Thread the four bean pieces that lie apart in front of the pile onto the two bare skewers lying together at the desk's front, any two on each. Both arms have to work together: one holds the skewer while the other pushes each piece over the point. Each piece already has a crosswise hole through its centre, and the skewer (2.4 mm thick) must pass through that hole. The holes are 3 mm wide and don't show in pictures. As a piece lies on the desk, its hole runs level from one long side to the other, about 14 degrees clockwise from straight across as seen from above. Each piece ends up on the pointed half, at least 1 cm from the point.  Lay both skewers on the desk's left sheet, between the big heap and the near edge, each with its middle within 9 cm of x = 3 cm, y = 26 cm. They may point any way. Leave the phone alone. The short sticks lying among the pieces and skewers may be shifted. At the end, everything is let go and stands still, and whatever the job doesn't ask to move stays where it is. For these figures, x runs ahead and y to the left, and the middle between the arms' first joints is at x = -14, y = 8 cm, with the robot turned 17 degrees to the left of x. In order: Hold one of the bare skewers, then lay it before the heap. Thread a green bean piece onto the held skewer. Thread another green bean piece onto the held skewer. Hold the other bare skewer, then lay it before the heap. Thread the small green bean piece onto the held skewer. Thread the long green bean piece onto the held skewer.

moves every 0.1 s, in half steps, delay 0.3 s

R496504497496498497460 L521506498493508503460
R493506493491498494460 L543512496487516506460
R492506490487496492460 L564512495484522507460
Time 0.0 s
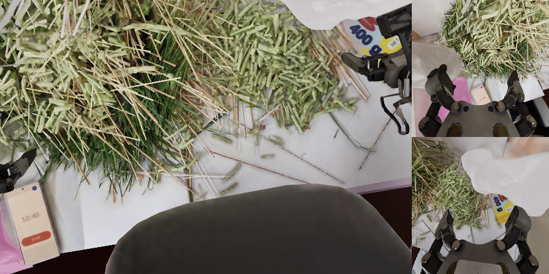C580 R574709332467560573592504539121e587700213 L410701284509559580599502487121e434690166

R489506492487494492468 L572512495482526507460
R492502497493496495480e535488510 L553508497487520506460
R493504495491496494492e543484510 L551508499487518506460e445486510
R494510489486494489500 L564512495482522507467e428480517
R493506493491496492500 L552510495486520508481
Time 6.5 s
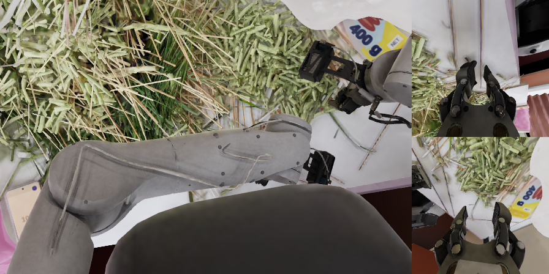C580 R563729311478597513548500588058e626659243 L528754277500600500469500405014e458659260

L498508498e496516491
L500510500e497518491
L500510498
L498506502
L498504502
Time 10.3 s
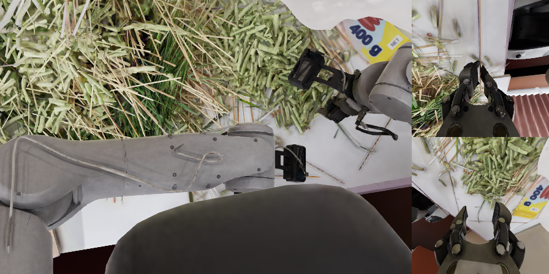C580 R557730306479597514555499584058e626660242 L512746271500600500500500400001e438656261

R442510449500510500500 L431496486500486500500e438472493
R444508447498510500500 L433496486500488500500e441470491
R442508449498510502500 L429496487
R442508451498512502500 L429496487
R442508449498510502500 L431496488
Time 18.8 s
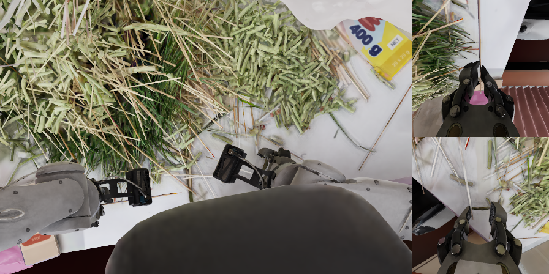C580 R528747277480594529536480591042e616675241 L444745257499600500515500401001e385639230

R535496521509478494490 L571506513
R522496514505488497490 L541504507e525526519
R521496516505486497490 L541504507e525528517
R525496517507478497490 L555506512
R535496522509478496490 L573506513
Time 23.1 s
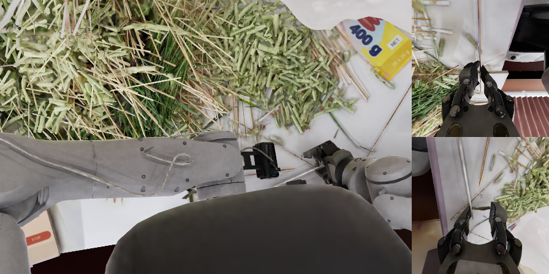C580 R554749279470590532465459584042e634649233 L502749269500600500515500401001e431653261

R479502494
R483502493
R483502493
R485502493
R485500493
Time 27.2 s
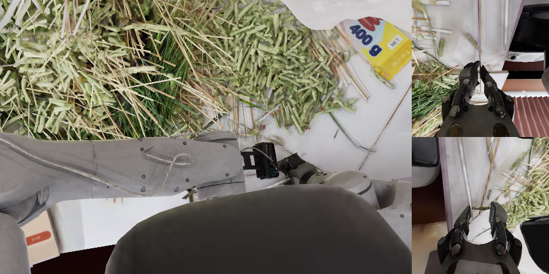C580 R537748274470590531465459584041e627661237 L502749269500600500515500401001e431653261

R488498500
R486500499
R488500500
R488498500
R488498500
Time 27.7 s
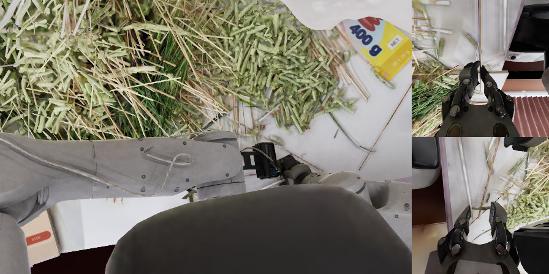C580 R535748273470590531465459584041e626663238 L502749269500600500515500401001e431653261

R488498500
R494498501
hold
hold
hold
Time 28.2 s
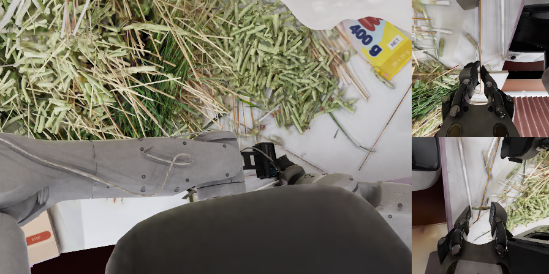C580 R532748273470590531465459584041e624666239 L502749269500600500515500401001e431653261

R500504502 L500506500
R500510502 L500510500
R500510500 L500510500
R500510498 L500510498
R498512498 L500512498
R498510498 L500512498
R498506498500500500516 L500506498
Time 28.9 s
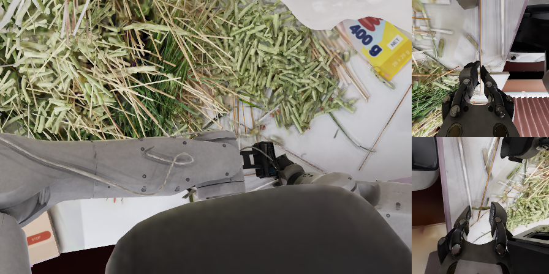C580 R532749274470590531465459584041e624666239 L502750269500600500515500401001e431653261

R498502498500498500516
R498500498500498500512
hold
hold
hold
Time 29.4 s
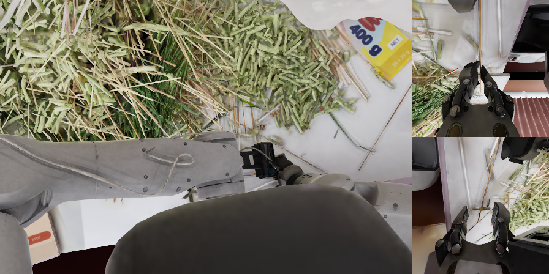C580 R532751273470590531464459584055e623667239 L502751269500600500515500401001e431654261

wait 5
R497482506 L471496493
R492462511 L441494487
R493470515 L452496493
R493486515498492498500 L454494494
R492496511493484495500 L443490490
R487492518492482497500 L425490488
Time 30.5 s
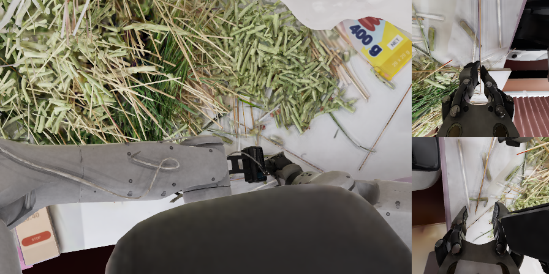C580 R530746274470590531464459584057e623666241 L495751267499600500515500401001e424652259

R489494514494488497500 L453492491
R489494518496488497500 L453492491
R485496516493484495500 L439490489
R482494521493482495500 L423492488e432488459
R485494518496488497500 L453494491e455496469
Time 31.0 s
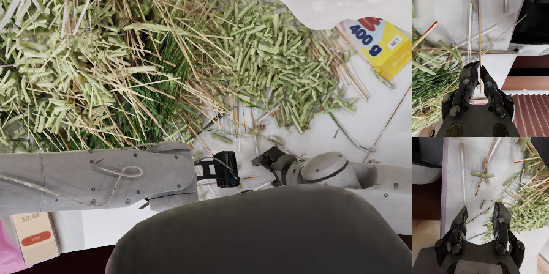C580 R529746275470593520450467580057e621666245 L482749264500600500514500401001e412648255

R483494517494488497505 L455494490
R479496516491482496505 L441490487
R473494526492482497500 L425490486
R482494519496490497500e478484541 L453492491
R478494520492484497500e470476552 L453492491
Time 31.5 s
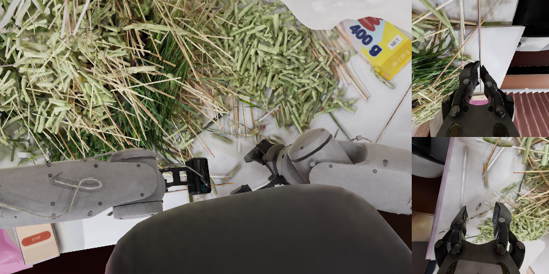C580 R525746278472596507437476574061e616667251 L466747261500600500514500401001e400645248

R478496522489472492500 L441490489e453486447
R479494525495482495500 L453494491e465492457
R476498518493482495500 L484498497
R476500518487472492500e436412594
R468498541492472490500e416408595
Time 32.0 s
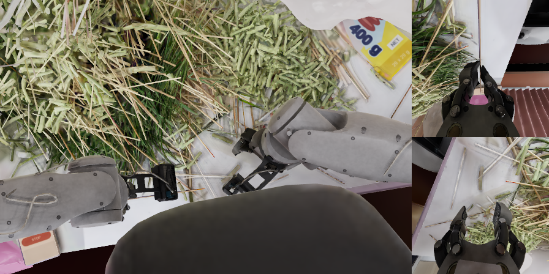C580 R521745282476597497425484565061e608664262 L454746259499600500514500401001e391641239

R468502551497480491500
R469504539497484493500
R473504526497486495500e433460535
R484502520501492496500
R489504518501494496500
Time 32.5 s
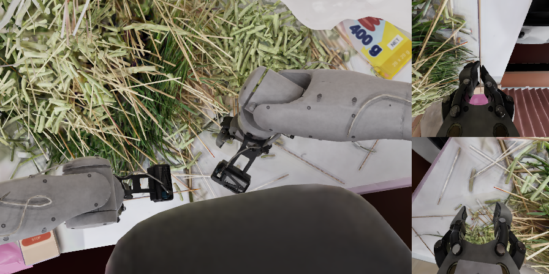C580 R513746286483597482414494550061e593651278 L453746258499600500515500401001e390641237

R488508512496494497500e459478515
R486508510498494498500e454472516
R492504513501492496500
R490502510498494498500
R490504508
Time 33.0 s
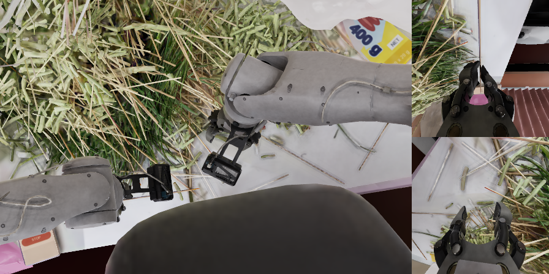C580 R509748290486597479410497544061e581645283 L453746259500600500515500401001e390641237

R490506508498496498500e460472509
R493506505498494498500e454466510
R498500512
R499498506
hold
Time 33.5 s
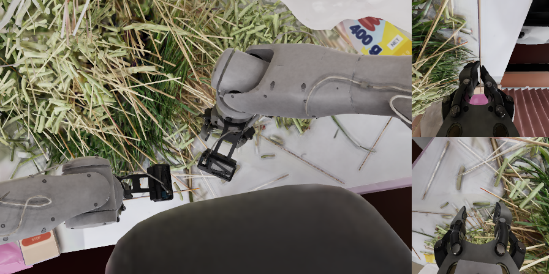C580 R507749291489596476408499540061e574641285 L453746259500600500515500401001e390641237

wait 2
R500514500
R500524500500502500500
R503524496
R501520496e473488503
R500518498e467480502
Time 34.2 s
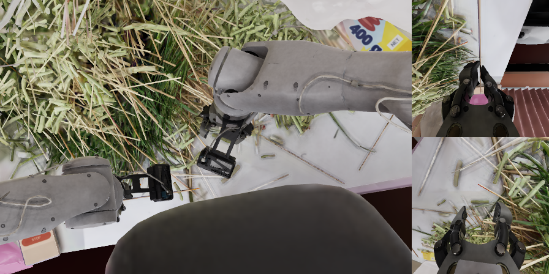C580 R507750293490597477408499539061e570639285 L453746259500600500515500401001e390641237

R505514505
R504508503
R502510500
R500514498e478492500
R500512498500502500494e473488501
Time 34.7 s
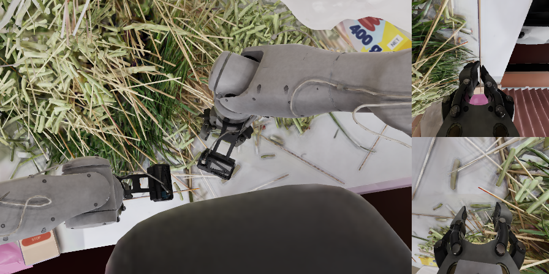C580 R507755292490597477408500540061e566638285 L453746259500600500515500401001e390641237

R504506503500500498494
R502504502500498500495
R500506502
R500504500
R502504498e488494500
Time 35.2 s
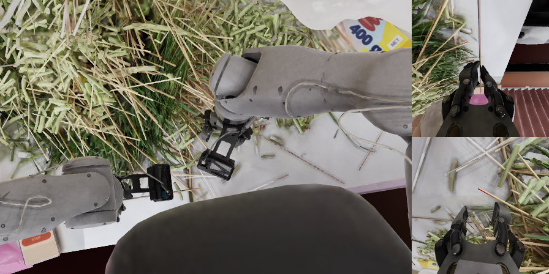C580 R507757292489597476408500540056e562637285 L453746259500600500515500401001e390641237

R502504498e490494500
R502504498
R502504498
R502504498
R502504498
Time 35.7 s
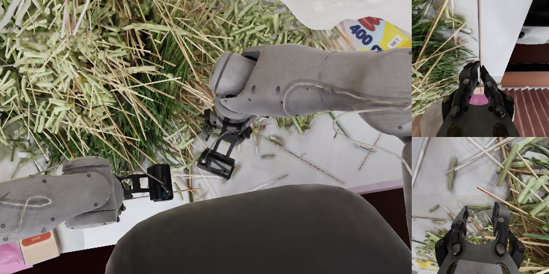C580 R507757293489596476408499540055e561637285 L453746259500600500515500401001e390641237

R502504498
R502504498500500498492
R502504498500500498492
R500504498502500500494
R500504498
R500504498
R500504498
R500504498500500500494
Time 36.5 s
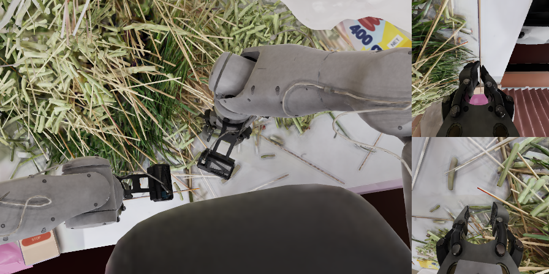C580 R507757292489597476408500540049e561636285 L453746259500600500515500401001e390641237

R500504498500500500494
R500504500
R500504500
R500504498
R500504498
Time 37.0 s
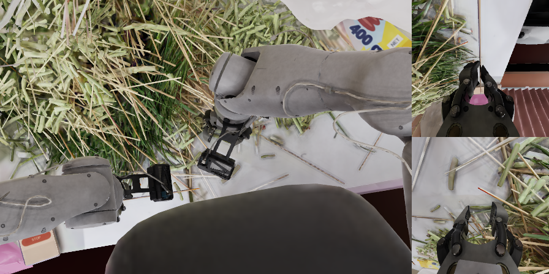C580 R507757292489597476408500540045e561636285 L453746259500600500515500401001e390641237

R500504500500500500490
R500504500500500500490
R500504498500500500491
R500504498
R500504498
R500504498
R500504498
R500504498
R500504498
R500504498
R500504498
R500504498
R500504498
R516480493504506503490
R530456489508514503490
R551452489509518506490
R561462491511520508490
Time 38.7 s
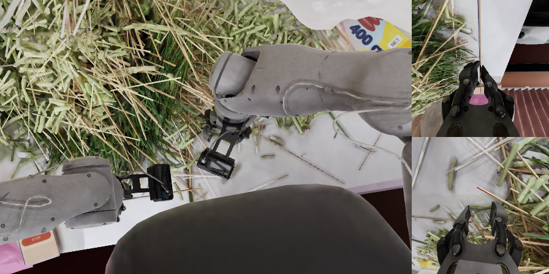C580 R507756292489597477409499541045e563636285 L453746259500600500515500401001e390641237

R553476489507516505490
R544486492509520506490
R540492493513528508490
R561496487513532508490 L530500505
R572498485512532510490 L557502512
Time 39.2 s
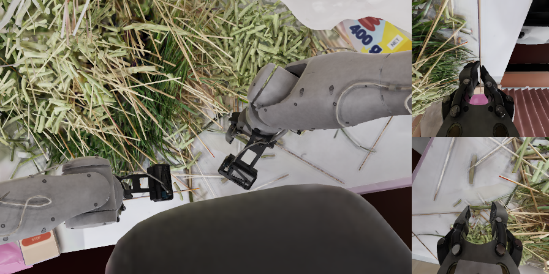C580 R518748290481597488416490554045e580627284 L453746259500600500515500401001e390641238

R553498487507520505490e572508470 L547504510
R545498488506516503490e562510471 L545504510
R542496491509520508490 L559506513
R555500488509522508490 L576504516e552536536
R538500493506514503490 L547504509e533526518
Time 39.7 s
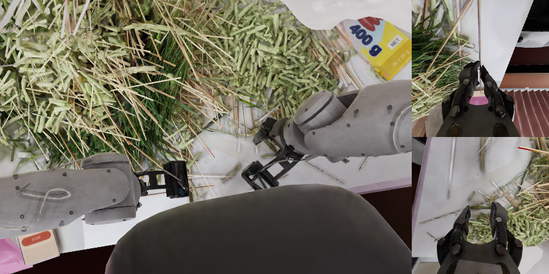C580 R531747288473596504432478570045e598626278 L461746260500600500515500401001e395644243

R530500493506514503490 L550504507
R527496495509518506490 L559506511
R536500490507522505490 L574504515
R523500494505514505490 L547504510
R526502489506512503490 L547504509
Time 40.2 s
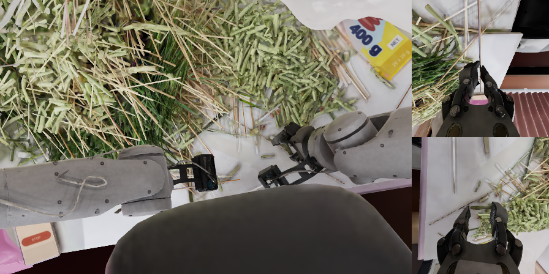C580 R540747287470594516444469577045e610627271 L475747263499600500515500401001e405650250

R533502484506514503490 L559506513
R538504478505516505490e545516453 L573504513
R526500489504510503490e535514462 L547504509
R519508475502510502490 L539502507
R510508467504508503490 L539504509e542496518
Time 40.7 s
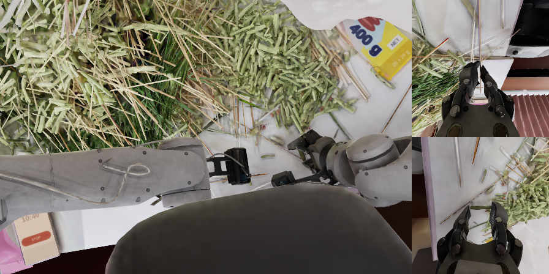C580 R548747284469591526456462581045e618629264 L490748267500600500515500401001e418654256

R511512459500506502490 L541502507e542492518
R510510469500506502490 L529502509
R497506481 L515502505
R488502488 L504502501
R483500495
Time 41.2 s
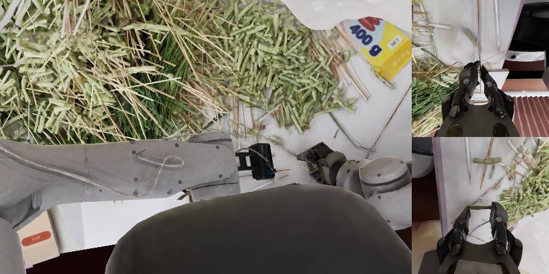C580 R551748278468590531463458583045e623632258 L501748269500600500515500401001e428654260

R484500497 Le507486507
R486500498 Le506482509
R486500498
R492500499
R492500497
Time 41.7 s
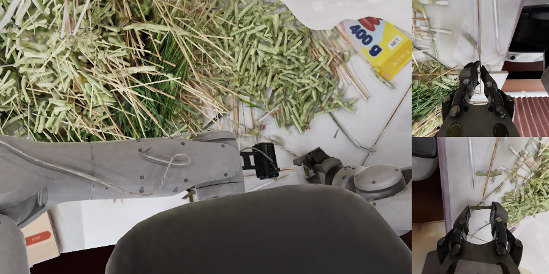C580 R549749276469590531464459584045e622634260 L502749269500600500515500401001e430654261

R490500498
R492498499
R496498499
hold
hold
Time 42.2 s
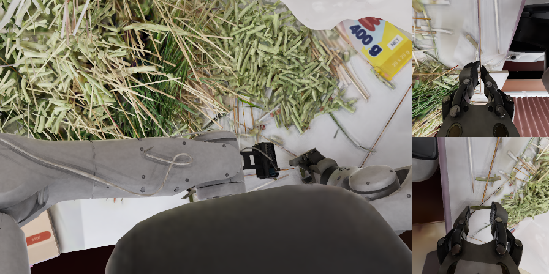C580 R547749276469590531464459584045e621634261 L502749269500600500515500401001e431653261

hold
R494498499
R490498500
R490498498
R492498499
R492500499
R492500499
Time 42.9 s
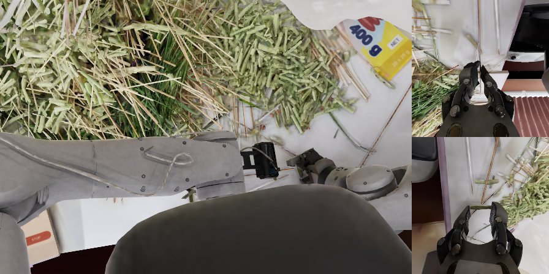C580 R546749276469590531464459584045e620635262 L502749269500600500515500401001e431652261

R492500499
R492500499
R492500499
R494500497
R492500499
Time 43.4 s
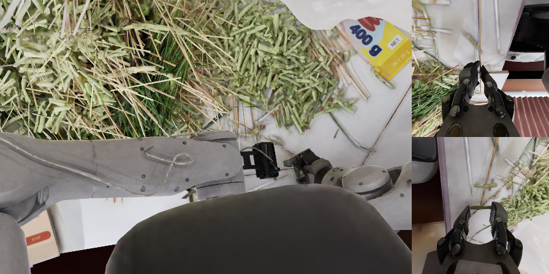C580 R544749276469590531464459584045e619635263 L502749269500600500515500401001e431652261

R492500499
R490500498
R488500498
R486500498
R486500498
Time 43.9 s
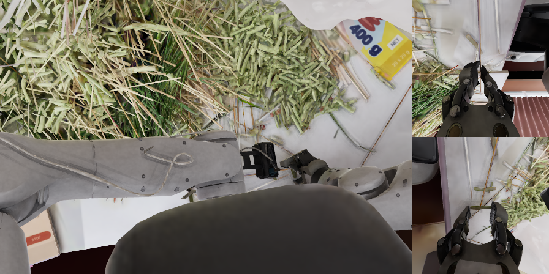C580 R542749275469590531464459584045e618636264 L502749269500600500515500401001e431652261

R486500498
R488500498
R488500498
R486500498
R486500498
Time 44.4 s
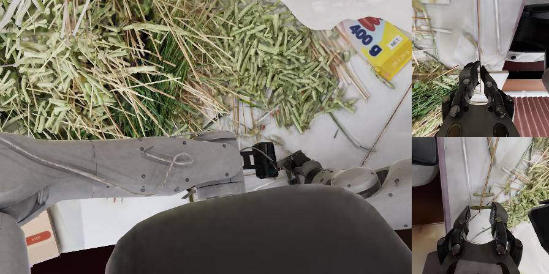C580 R540749275469590531464459584045e615637266 L502749269500600500515500401001e431652261

R492500499
hold
hold
hold
R500500500500500500518
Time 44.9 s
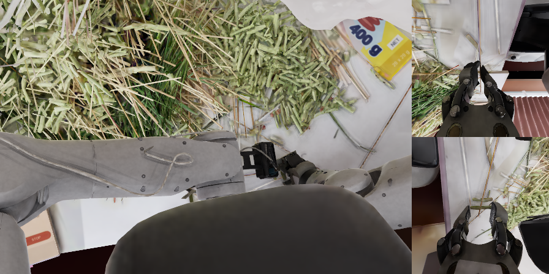C580 R537748275469590531464459584045e614638268 L502749269500600500515500401001e431652261

R500500500500500500518
R500500500500500500513
hold
hold
hold
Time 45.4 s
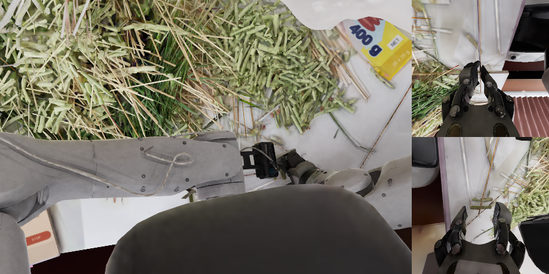C580 R537749275469590531464459584060e614638268 L502749269500600500515500401001e430652261

hold
R520480502 L475492491
R540460503 L448486483
R544464514500496498500 L428486481
R539476521498490498500 L429488479
R534482524498488498500 L431488479
R528488523499486496500 L429492479502494500500
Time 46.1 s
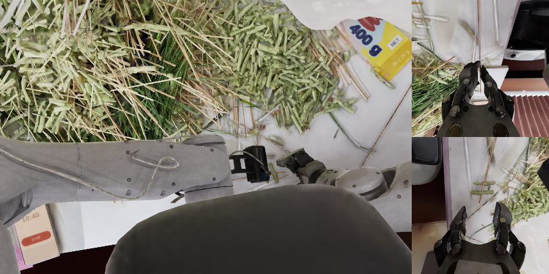C580 R542744274469590529462460583061e619634264 L496747267500600500515500401001e424650260

R519492518497480493500 L429496479502490500500
R516494515495478493500 L429500477500492500500
R521492520495478493483e508484487 L429500479500492500500
R528490523495478493483e511484484 L427500477500492502500
R528488525497480495490 L429500477500492502500
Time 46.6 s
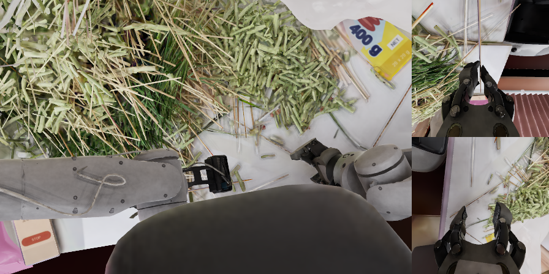C580 R548741278468593521448465578061e624627258 L478745261500600501519501402001e408646254

R532488526495478495500 L429504477500492500500e441494443
R536488527495478493500 L427506477500490500500e442496437
R537488531497478493500 L434508474498488500500
R541486532493474493500 L455532482
R550484538492470488500 L470554486
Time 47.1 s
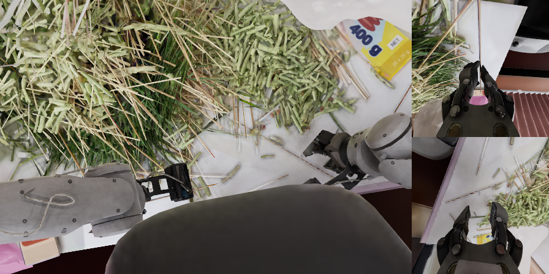C580 R555739282470595508430472566045e624622256 L461745256500600501525501403001e395643243

R553484542494466489500 L483548491
R554484540494466489500 L493532495
R556484539492466488500 L498520498
R556482539492466488500 L496516497
R558484539492466488500e465482526 L498508498
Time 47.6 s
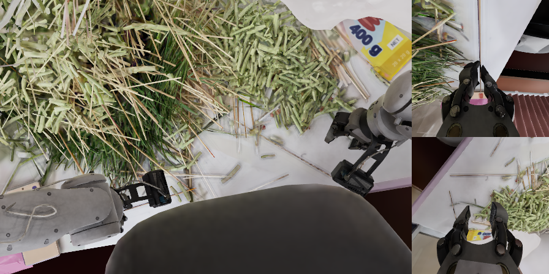C580 R566735289477597494413482546045e620614260 L452753253500600501529501404001e390644236

R552484536492468488500 L498504500e499510494
R532492524496482491500 Le497508493
R527494517497484493500
R530494514495482495500 L496500501
R531494518495484493500 L496500501
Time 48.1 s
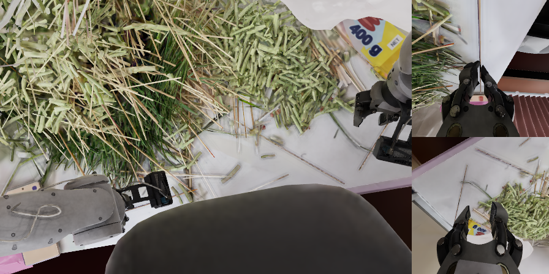C580 R579731298489598482402492519045e611609266 L453756253500600500529500404001e390646236

R526494513495486493500 L496500499
R515498507497492495500
R513498506498494498500
R513498504496492497500
R515498505496494497500
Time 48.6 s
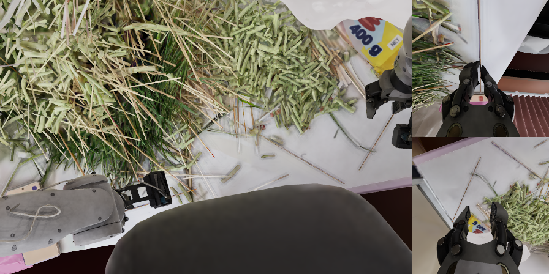C580 R584730302495597477400497506045e607608269 L452756253500600500529500404001e390646236

R513498504498494498500
R515498505499494496500
R513496504496494497500
R511498504498494498500
R508500501
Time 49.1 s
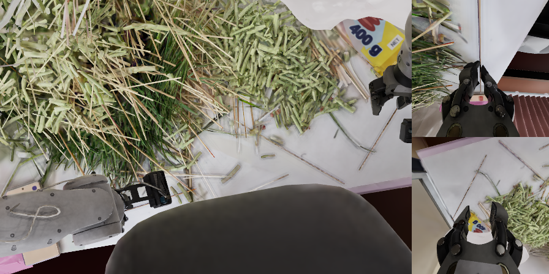C580 R587729303498597476400498500045e605608270 L452756253500600500529500404001e390646236

R504500499
hold
hold
hold
hold
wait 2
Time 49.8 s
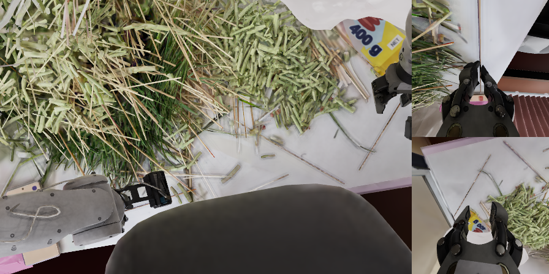C580 R588729304500597475400500497045e604608271 L452756253500600500529500404001e390646236

L500500500500500500514
L500500500500500500514
L500500500500500500510
hold
hold
hold
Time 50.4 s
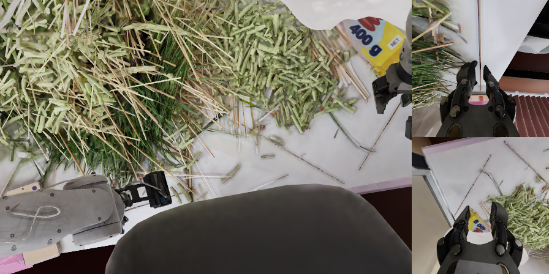C580 R589729304500597475400500497045e604608271 L452756253500600500529500404013e390646236

hold
L506472501
L512442502
L538438513498496498500
L558448519498488498500
L554466516495478493500
L539482509490470490500e504518499
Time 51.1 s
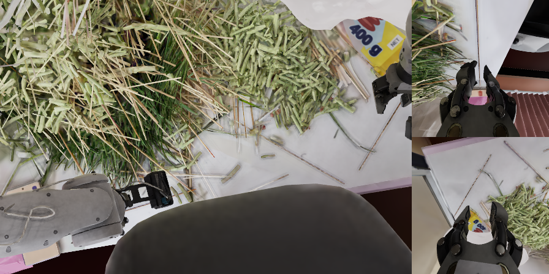C580 R589729304500597475400500497045e604608271 L454749252500600499530499405013e389644236

L538488513490464490500e508524499
L550486513490462490500
L564484516490466490500
L570482517489466492500
L570480517487464492500
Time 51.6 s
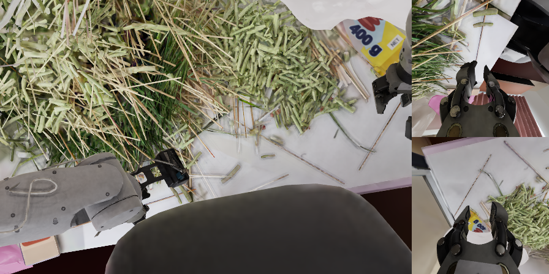C580 R589728304500597475400500497045e604608271 L466742255507599493553490416013e393647239

L570480517488466490500
L570482519490466490500
L572482517490464490500
L572480515488464490500e532542504
L570480515488466490500e533544500
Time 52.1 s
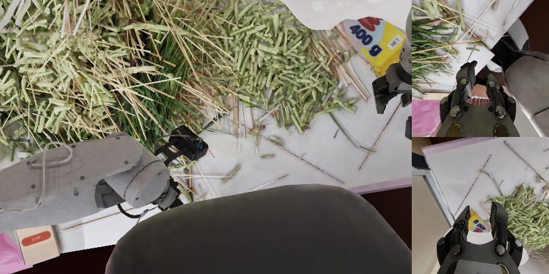C580 R589728304500597475400500497045e604608271 L485736260520597486577476441013e400654243

L567484514488464490500
L563486513488464490500
L558492515490464490500
L556496516489464492500
L552502517492466501500
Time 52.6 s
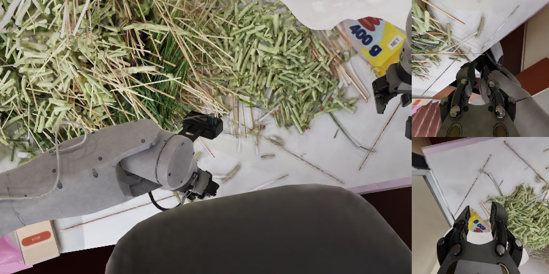C580 R589728304500597475400500497045e604608271 L502732264533593485589464473013e408662245

L549506519494466509500
L549510519496466511500
L534524535498458522500e565366611
L529534544497450528500e583394592
L526542547498446532500e593424572
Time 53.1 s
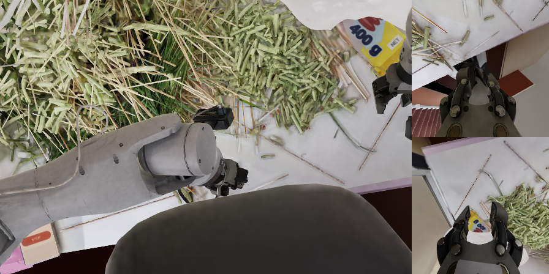C580 R589728304500597475400500497045e604608271 L515731267539591488592460499013e416665247

L524544549498444532500e596452552
L526540545499446530500e594480533
L530536538497452526500e588504518
L535528529496460520500
L535524522496464513500
